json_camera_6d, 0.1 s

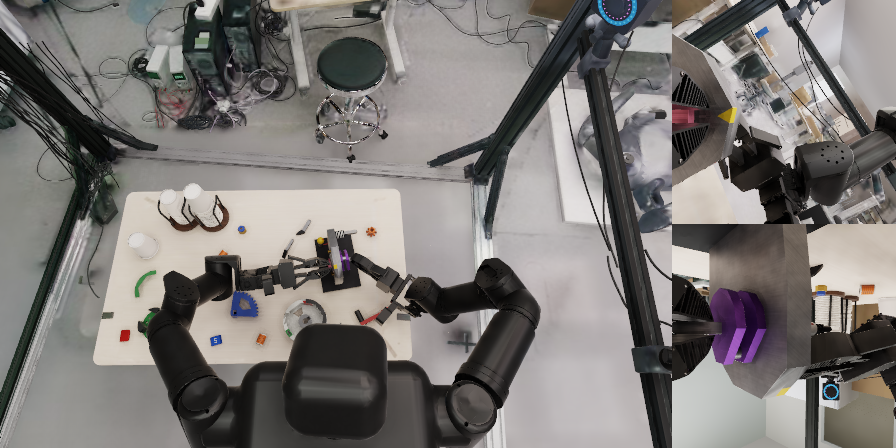R 61 109 1249, -81 -54 22, -1 -37 -93, 10. L -30 128 1210, 98 -16 6, 15 98 16, 10. Camera 1288, -1 -38 -93
{"right": {"position": [0.061, 0.109, 1.249], "rotation": [-0.580, 0.758, -0.298, -0.010, -0.373, -0.928], "gripper": 0.010}, "left": {"position": [-0.030, 0.128, 1.210], "rotation": [0.087, 0.144, -0.986, 0.153, 0.976, 0.156], "gripper": 0.010}}

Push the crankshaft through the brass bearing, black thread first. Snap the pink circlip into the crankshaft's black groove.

{"right": {"position": [0.061, 0.109, 1.249], "rotation": [-0.581, 0.757, -0.298, -0.010, -0.373, -0.928], "gripper": 0.000}, "left": {"position": [-0.030, 0.128, 1.213], "rotation": [0.092, 0.143, -0.986, 0.160, 0.975, 0.156], "gripper": 0.000}}
